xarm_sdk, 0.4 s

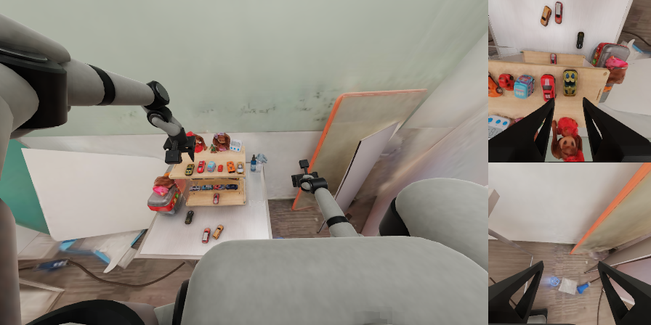R 580 -292 64, 72 -15 -68, 0 -98 22, 89. L 486 288 314, 0 0 -100, -8 100 0, 46. Base. Camera 67 61 693, 72 -1 -69, -2 -100 0
right.set_servo_cartesian([579.8, -292.1, 64.0, 162.3, -44.7, 12.4])
right.set_gripper_position(843)
left.set_servo_cartesian([486.0, 288.3, 313.6, 179.7, 0.3, -175.4])
left.set_gripper_position(432)
base.move(0.0, 0.0, 0.0)

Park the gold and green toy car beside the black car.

right.set_servo_cartesian([579.9, -292.1, 64.0, 162.3, -44.7, 12.4])
left.set_servo_cartesian([479.4, 288.5, 285.2, 179.9, 0.0, -177.2])
left.set_gripper_position(443)
